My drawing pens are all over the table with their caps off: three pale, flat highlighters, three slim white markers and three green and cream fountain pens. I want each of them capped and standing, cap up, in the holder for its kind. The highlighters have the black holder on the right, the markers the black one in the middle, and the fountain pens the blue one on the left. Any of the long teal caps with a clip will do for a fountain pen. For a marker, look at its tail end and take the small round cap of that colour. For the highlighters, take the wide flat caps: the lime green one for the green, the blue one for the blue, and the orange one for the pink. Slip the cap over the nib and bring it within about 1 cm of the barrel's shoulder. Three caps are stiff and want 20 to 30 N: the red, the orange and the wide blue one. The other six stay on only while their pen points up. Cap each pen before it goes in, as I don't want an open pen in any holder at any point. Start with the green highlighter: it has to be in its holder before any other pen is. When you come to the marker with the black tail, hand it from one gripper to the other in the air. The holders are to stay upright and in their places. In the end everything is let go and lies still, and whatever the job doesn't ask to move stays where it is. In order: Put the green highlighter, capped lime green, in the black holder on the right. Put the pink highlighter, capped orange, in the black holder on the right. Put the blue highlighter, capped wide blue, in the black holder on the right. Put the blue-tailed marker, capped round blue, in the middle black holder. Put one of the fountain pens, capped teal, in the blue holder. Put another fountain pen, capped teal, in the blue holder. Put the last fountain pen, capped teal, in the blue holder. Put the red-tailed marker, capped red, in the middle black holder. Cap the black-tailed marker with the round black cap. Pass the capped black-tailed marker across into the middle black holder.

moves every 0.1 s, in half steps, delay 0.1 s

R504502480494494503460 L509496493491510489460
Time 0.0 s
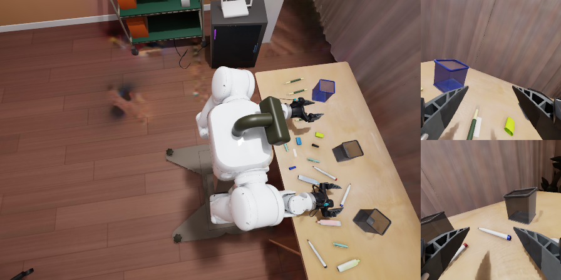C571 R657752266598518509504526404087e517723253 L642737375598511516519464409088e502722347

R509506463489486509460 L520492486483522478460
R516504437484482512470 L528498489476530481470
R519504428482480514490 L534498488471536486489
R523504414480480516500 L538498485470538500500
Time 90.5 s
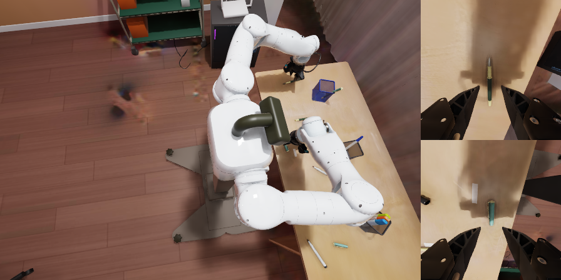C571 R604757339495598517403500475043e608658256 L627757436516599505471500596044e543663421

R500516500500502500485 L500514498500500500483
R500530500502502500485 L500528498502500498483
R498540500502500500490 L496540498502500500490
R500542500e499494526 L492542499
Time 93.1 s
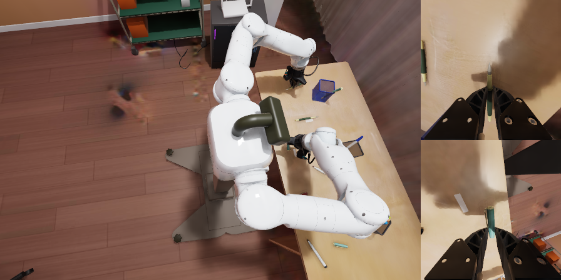C571 R605754338480592533405474516011e607655247 L626758419519597483455524586011e542662422

R515446480514566546490 L496468385459478509490
R517446480512568548490e479498423 L497468381456478511490
R517444478510568550490e476490431 L495468376456478515490
R519444474506568549490 L491470374455478519490
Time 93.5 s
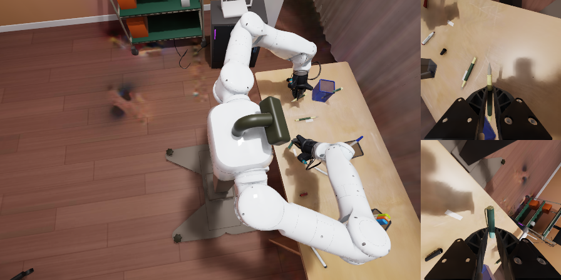C571 R607743334471579554437442552011e604657230 L625752395518588456439545565011e541662422

R520442472504566553490 L492470368455480523490
R517440474503564557490 L490470368456482527490
R522442472501562559490 L488472368456482531490
R520444472501558561490 L488472370456482533490
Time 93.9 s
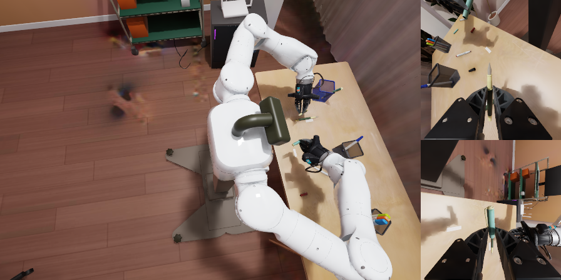C571 R611730330471565570495426567011e598654218 L624744368514572432422550537011e544663421

R520444472500554563490e469498454 L487474373456482533490
R520444472502552565490e467502456 L485474375455482535490e518536486
R519446474506548565490 L484476381457482537490e518540484
R519452474506544565490 L488472386457484537490
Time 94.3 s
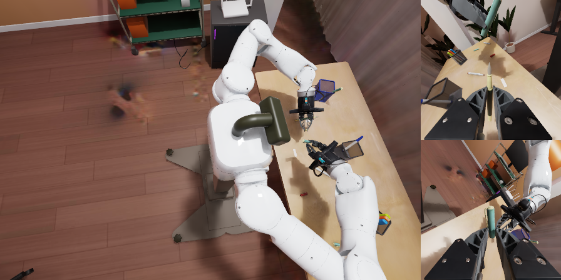C571 R614718325473551582554438556011e592653209 L623738342510549413407536509011e549668418

R521460476508540565490 L491474396459484537490
R521464478510538566490 L492476404461484538490
R519474480510534564490 L491482422468486532490
R516480482511530560490e477528477 L494486435472488529490
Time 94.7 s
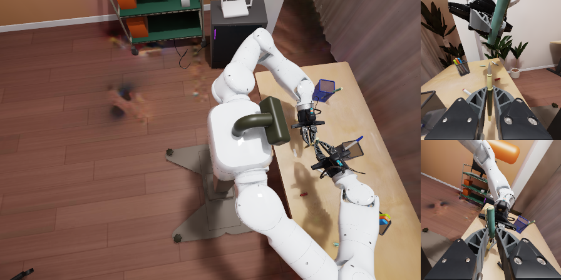C571 R618709321478533592590471532011e588654204 L621732322512525404401511490011e553674415

R514492486511526554490e478532481 L496492465484492516490e497526492
R511498489512524548490 L496498487495498505490e492516497
R507514493507514527490
R502524496501504506490
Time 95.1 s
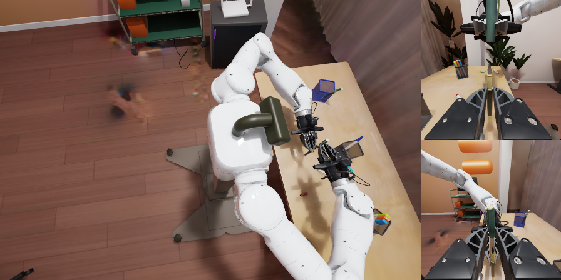C571 R620707318485518597599503515011e584659201 L621730316515518403401499485011e553678413

R500522498
R498516500
R500510500
R500506500
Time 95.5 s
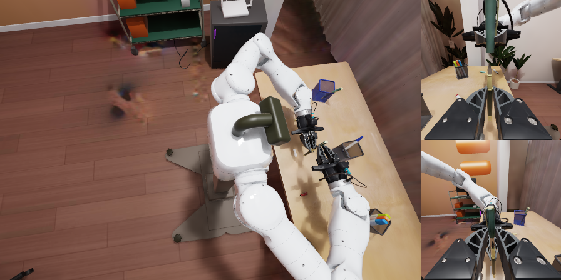C571 R620710318486518597599504514011e585660201 L621730316514517403401499485011e553678413

hold
hold
R502504500
R502506500
R502510500
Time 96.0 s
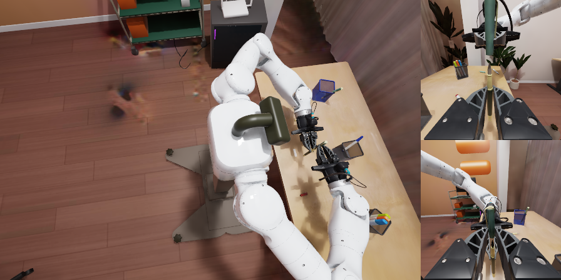C571 R620711318486518597599505514011e585661201 L621730316514517403401499485011e553678413

R500514500
R500512500
R500508500
R500506500
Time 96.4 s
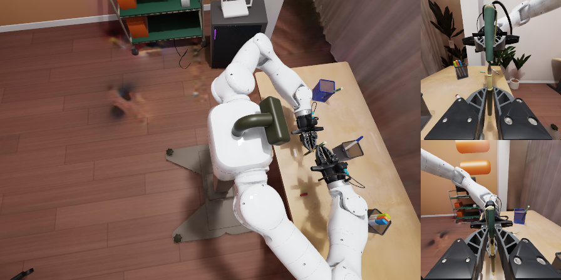C571 R620713318486518597599505514011e585661202 L621730316514517403401499485011e553678413

R500506500
R500506500
R500506500
R500506500
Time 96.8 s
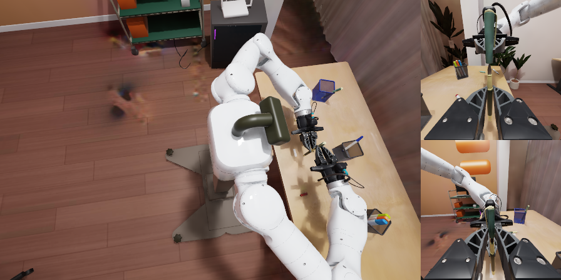C571 R620714318486518597599505514011e585662202 L621730316514517403401499485011e553678413

R500506500
R500506500
R500506500
hold
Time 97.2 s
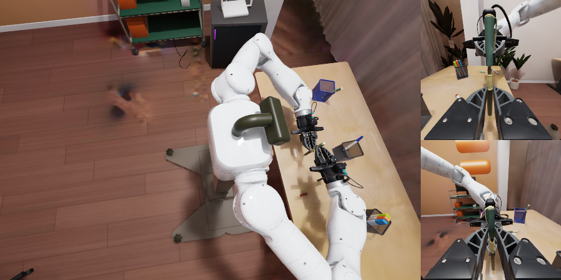C571 R620715318486518597599505514011e586662203 L621730316514517403401499485011e553678413

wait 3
R500502500
R500506502
R500512502
R500516500
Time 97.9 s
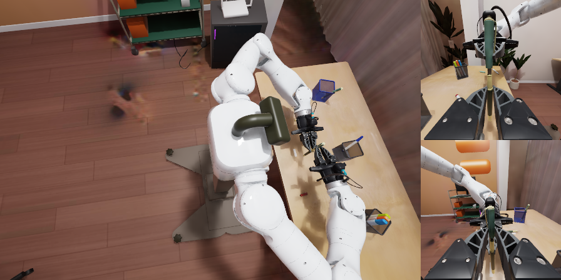C571 R620716318486518597599505514011e586662203 L621730316514517403401499485011e553678413

R500522500
R500524500
R500528500
R500528500
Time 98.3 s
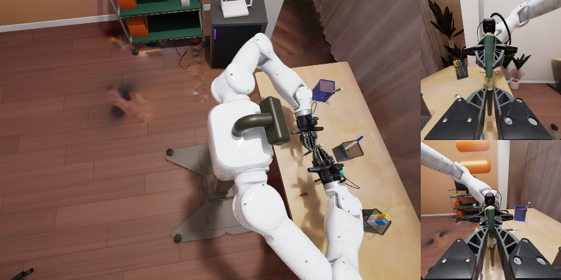C571 R620720318486518597599504514011e587664204 L621730316514517403401499485011e553678413

R500524500
R500518498
R500512498
R500508498
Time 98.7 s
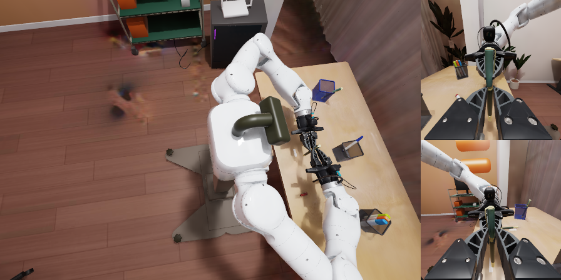C571 R620724318486518597599505514011e588666206 L621730316514517403401499485011e553678413

R500504498500500502516
R500502498500500500516
R500502496500500500513
R501498494
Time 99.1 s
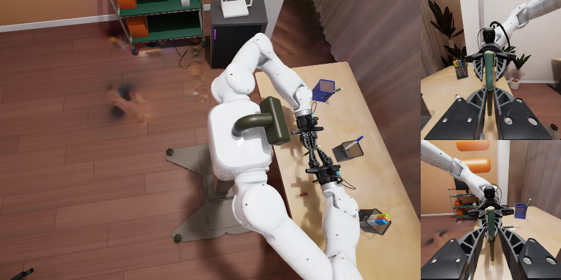C571 R620725318486518597599505514025e588666205 L621730316514517403401499485011e552678414

R503496478 L513498522498488502490
R506492465 L527494544498474504490
R517500444492494487519 L538492569498462504490
R525510431481488471519 L543488580498456504490
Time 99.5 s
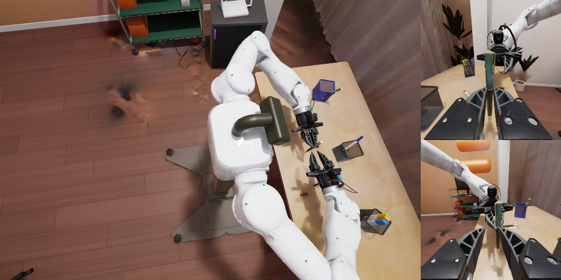C571 R620725313484519597599504515029e586665203 L625730322526517405404498473011e549676416

R535518416474484463511e479484477 L551486593499450506490
R536522408471482458500e477486477 L554484597501446506490
R545526401469484458500 L557482608501442506490
R545528397467482458500 L555480612501442506490
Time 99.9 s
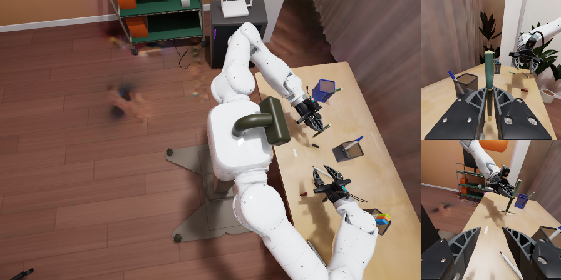C571 R626730295480542588594482529043e582662199 L636727342559518422421495439011e538671421

R548532391463480457500 L558480614503440506490
R546534387461480457500 L560480614503440506490
R548534385461478459500 L558480616503442506490
R548534385462478461500 L560476618503442506490e488502501
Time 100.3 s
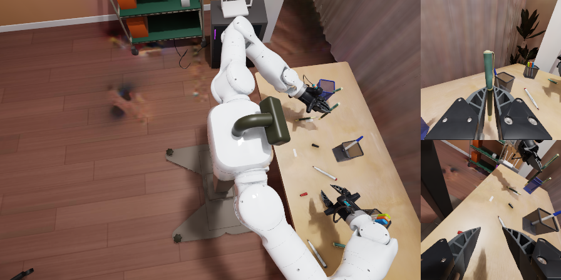C571 R635738272485570570579466551043e579658197 L649724367586524455456493411011e532667423

R548534385462478463500e483506488 L560474616503444506490e498508498
R547536383460478465500e483510488 L556480614501446506490
R544536389462478469500 L553484609503448504490
R542534392461476471500 L553478607503450504490
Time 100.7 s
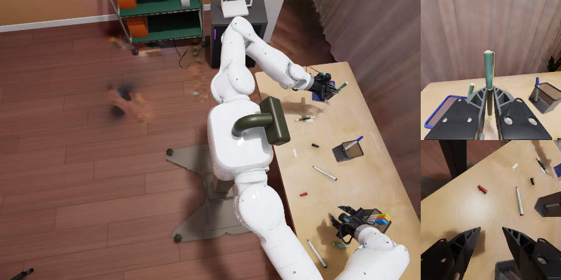C571 R645746248497590544558466574043e577658195 L661721392595530494496494400011e532668423

R541530396461476473500 L549482595501456504490
R539530400461476477500 L547482589502460502490
R534528407462476481500 L539490573501466504490
R530526417464476483500 L533490560500472502490
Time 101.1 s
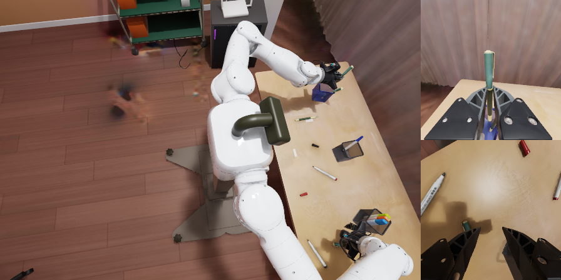C571 R653753226509598517538481591043e576658194 L669719412591533525527497404011e539671421

R524520434467476488500 L518492530500484500490
R519518448471478492500 L507494509
R509510475484488496500
R501504494
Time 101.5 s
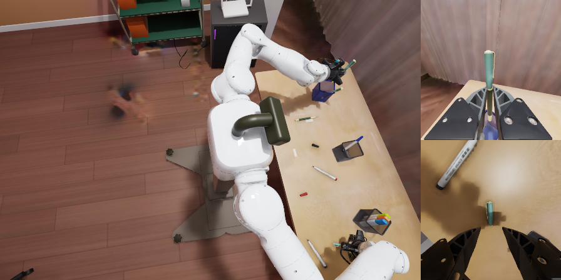C571 R658757213517599497522499598043e577659195 L672718418588534533536497407011e543672419

hold
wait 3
L500514500
L500528500502502502490
L498556500
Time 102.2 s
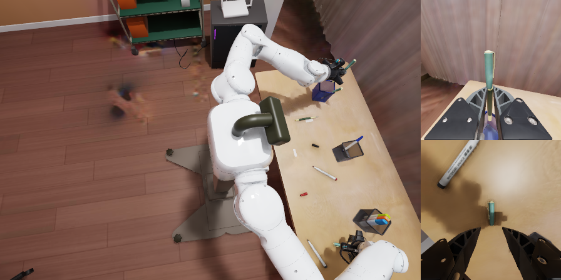C571 R658757213517598496521500598043e577659195 L673718418588533534537497407011e544673419

L498576502
L496586501
L496584501
L496568501
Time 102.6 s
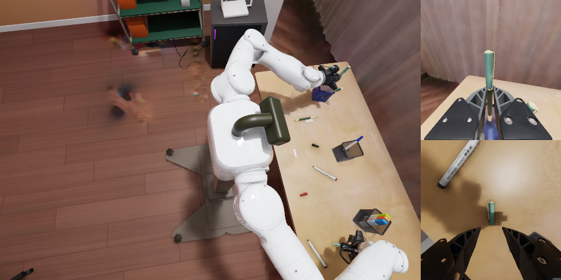C571 R658757213517598496521500598043e577659195 L673731418588533533536497407011e546677417

L496556500
L498534500
L496524498
L496512500500500500514
